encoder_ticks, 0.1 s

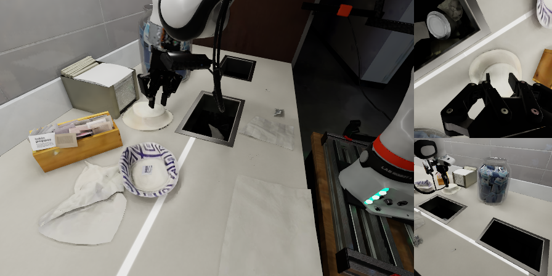R joints 2 24 1 -109 13 142 19, 659 55 64, 13 16 -98, 42 88 20, 41. Camera 368 510 402, 19 -73 -66, -94 -34 10
2071,2320,2059,803,2193,3660,2260,41

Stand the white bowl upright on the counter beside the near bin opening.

2083,2208,2051,611,2284,3799,2398,40
